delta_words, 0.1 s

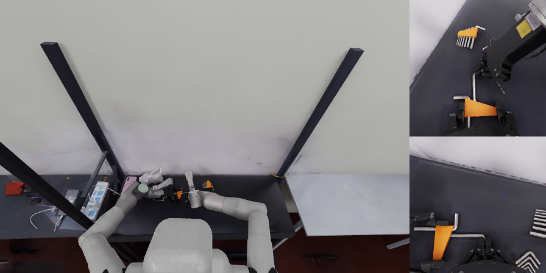R -65 1136 571, -15 82 55, 96 0 26, 4. L -146 1135 554, 79 57 21, 26 0 -97, 56. Camera 1151, 2 72 70, 100 -3 0

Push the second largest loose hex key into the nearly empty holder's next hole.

R right 0 tipaway 0 close 4 L right 0 close 15
